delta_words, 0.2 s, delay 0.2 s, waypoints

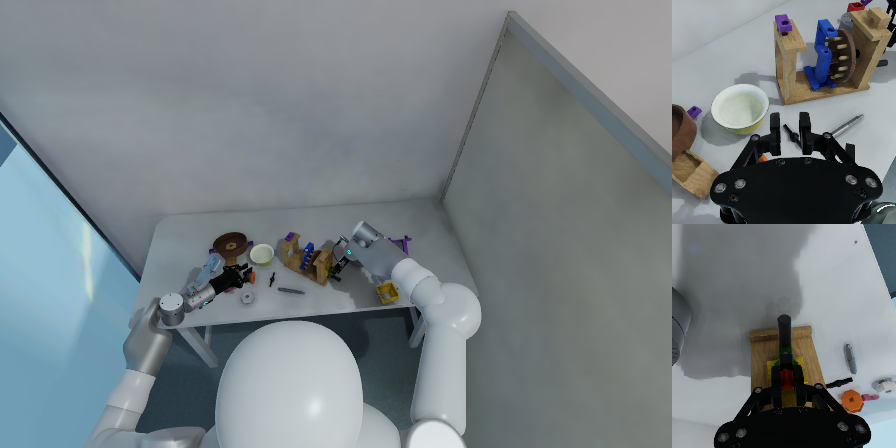R 14 1053 647, -34 93 13, -51 -7 -86, 11. L -282 991 606, 64 29 71, 75 -1 -67, 15. Camera 1142, 1 78 63, 100 -1 0

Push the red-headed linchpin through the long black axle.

R left 1 down 3 tipright 1 close 11 L right 0 ccw 1 close 1
